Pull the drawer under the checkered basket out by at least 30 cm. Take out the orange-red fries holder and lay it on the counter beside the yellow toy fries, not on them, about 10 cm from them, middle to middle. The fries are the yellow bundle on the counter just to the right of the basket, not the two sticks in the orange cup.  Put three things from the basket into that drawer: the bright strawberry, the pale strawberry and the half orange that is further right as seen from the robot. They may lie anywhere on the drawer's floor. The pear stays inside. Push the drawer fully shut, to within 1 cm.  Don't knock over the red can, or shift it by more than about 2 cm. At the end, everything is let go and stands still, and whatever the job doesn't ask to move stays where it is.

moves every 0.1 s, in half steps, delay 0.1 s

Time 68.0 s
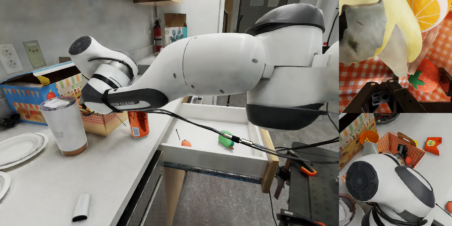C529 R447584424510579561498439579054e547525330

R504506499498500500460
R502504498498500500461
R499502494498500500468e500500502
R499502494498500500468
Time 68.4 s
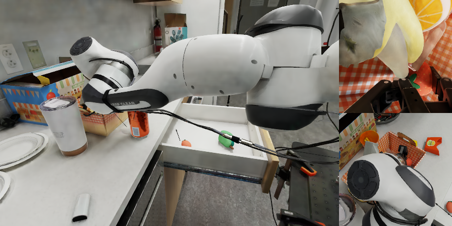C529 R447585425510579560498440580033e548525330

R499502494498500500468
R499502496
R499502496
R499502496
R499502496
R501476496
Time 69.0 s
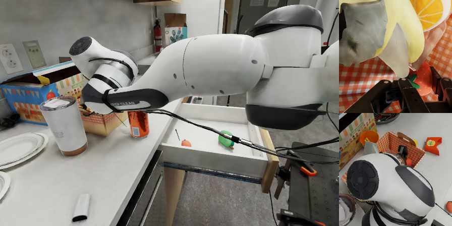C529 R447585425510579560498440580033e548525330

R503450497
R505410495497500503490
R510370494496500507490
R524334495493498515490
R530358496492500510490
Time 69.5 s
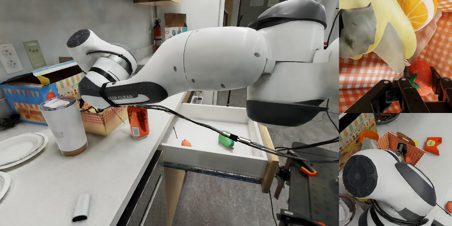C529 R446578424508580559500440580033e548522329

R544356496488500518490
R571390495488500516490
R595414497487502513490
R616434493485502511490
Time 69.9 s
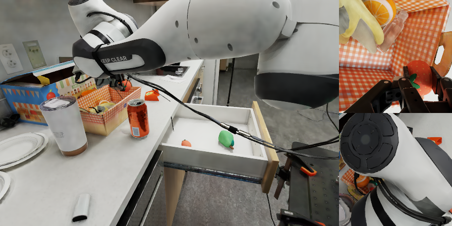C529 R448561423502583555505445583033e549509322

R627460492486502509490
R633478491486502509490
R638490490486502509490
R613492490488500508490
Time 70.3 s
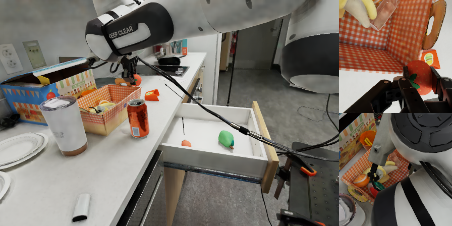C529 R461556423500587550509450586033e552499312

R611500490488500508490
R610506492488500510490
R618512496488500510490
R599504496490500508490
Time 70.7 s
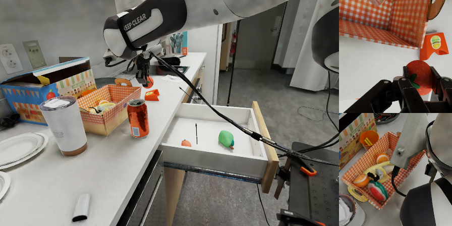C529 R473559423498589545513455589033e555492305

R599512496490500508490e550424478
R599518496490498510490e551424485
R606528495490498510490
R588524491490496510490
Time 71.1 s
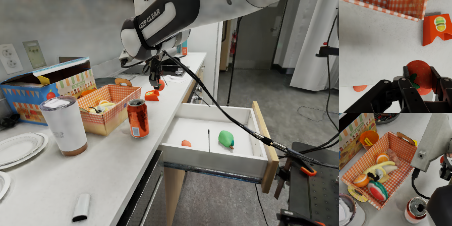C529 R484563424498591542516459590033e558487303

R586532491488498510490
R584538490488498510490
R592546492487498511490
R576532492492496510490
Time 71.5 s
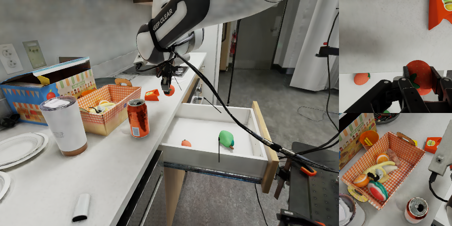C529 R494570425496592538518463591033e560484303

R575538494490496510490
R575542494489496512490
R580554498487498511490
R570538499490498510490
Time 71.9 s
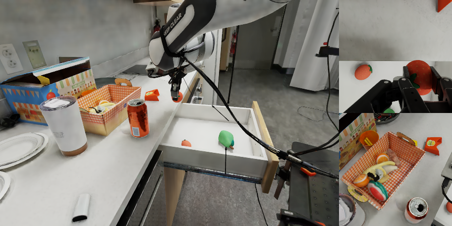C529 R502578425494594534520467592033e562481304

R566544500490498510490
R560550499489498512490
R562564498489498512490
R556546498492498510490
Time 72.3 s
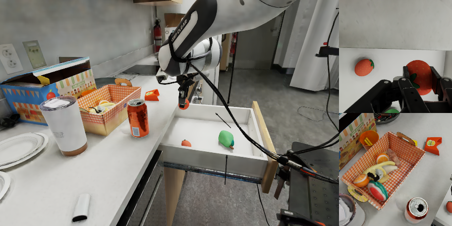C529 R509587425492595529522473594033e562480309

R548550498492498510490e525466553
R538554496490498510490e520472558
R534568495489500512490
R531546499492500510490
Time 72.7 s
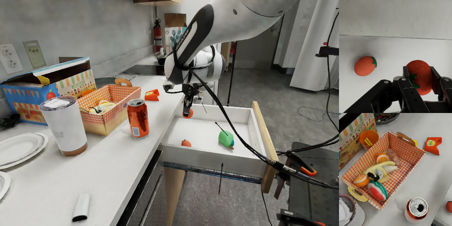C529 R513599425489596524525479595033e561481315

R526546502494500509490
R518550504494498509490
R515560505494498509490
R518550510499498506490
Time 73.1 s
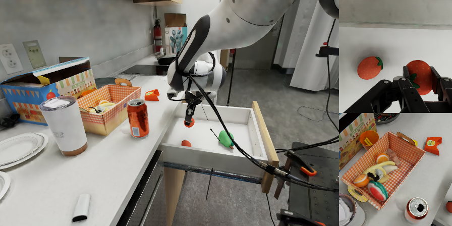C529 R514609423485597518527487595033e560483322

R523548517
R520542519506498499490
R521540517507498497490
R520534519507496497490
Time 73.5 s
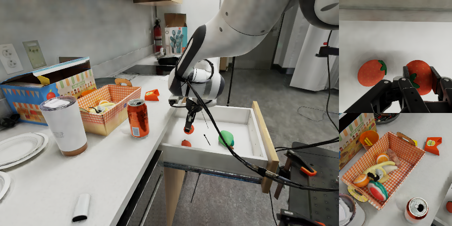C529 R514618423482597514528491595033e559486326

R522528519507496497490
R524520522509496498490
R524514522509496498490
R524512522509496498490
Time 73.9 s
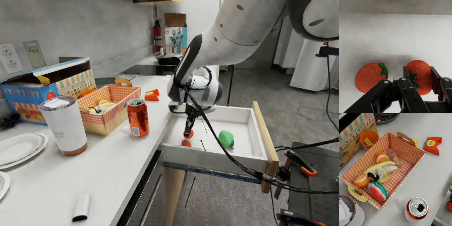C529 R514623423482597514528492596033e557489328

R524510520509498496490
R524510520509498496490
R526506520509498496490e503498513
R527500518507496495490e506494512
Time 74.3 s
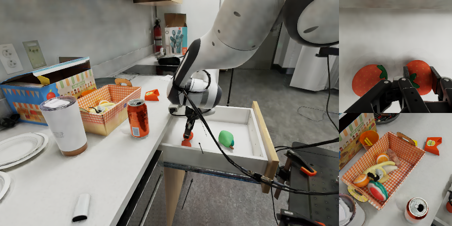C529 R514626423482597514528491595033e556491329

R527496518507496497490
R529496515507496495490
R530496513507496495490
R530496511507496495490
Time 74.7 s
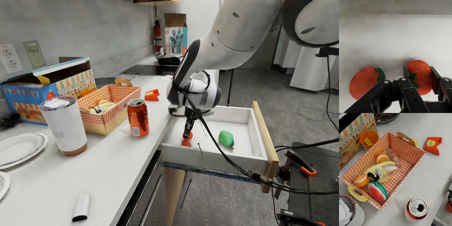C529 R513626424481597515529491595033e556492330

R529496507505496495490
R526496502
R519496496
R514496493
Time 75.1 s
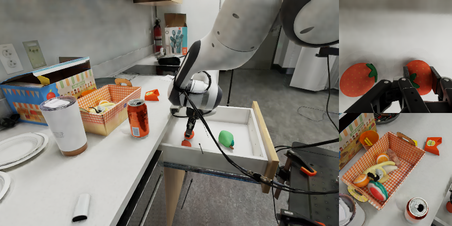C529 R516626426482597518527487595033e556492330

R508498492
R504498493
R499498494
R497498495
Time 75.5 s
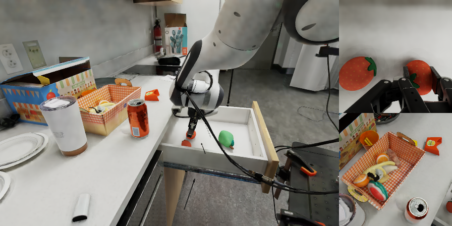C529 R517626426483597518527487596033e557491330

R495498497
R494498499
R494498499
R496498499
R496498501
R496498501
R498498502
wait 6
R498498502500502502528
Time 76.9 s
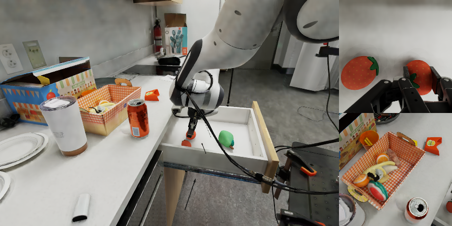C529 R517626425483597517526488596033e557490330

R498498502500502500528
R498498502500502500528
R498500502500502500520
R500500502500500500511
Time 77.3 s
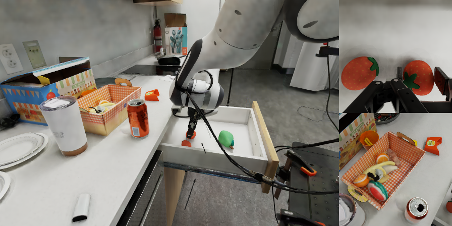C529 R517626425483597517527488596053e557490330

hold
hold
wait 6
R500456502
R500412502
